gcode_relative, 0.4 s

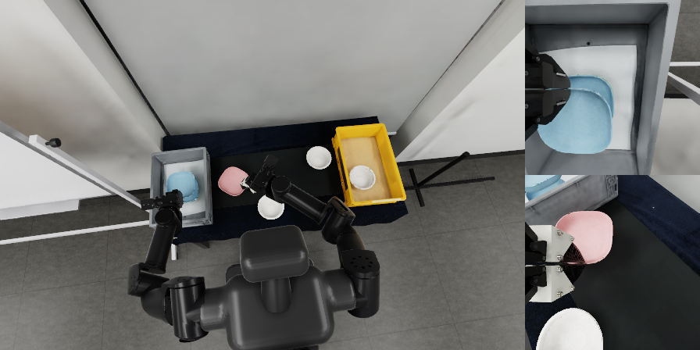R 507 77 84, 21 29 -93, -57 -74 -36, 2. L 479 397 116, 34 2 -94, 94 2 34, 2. Camera 45 17 1477, 35 -2 -94, -11 -99 -2

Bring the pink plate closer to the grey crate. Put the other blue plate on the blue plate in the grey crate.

T1 G91 G1 X1.5 Y0.0 Z-31.8 A-0.1 B0.6 C0.4 S0.0
T2 G91 G1 X0.9 Y-0.9 Z-32.5 A0.0 B0.0 C0.6 S0.0
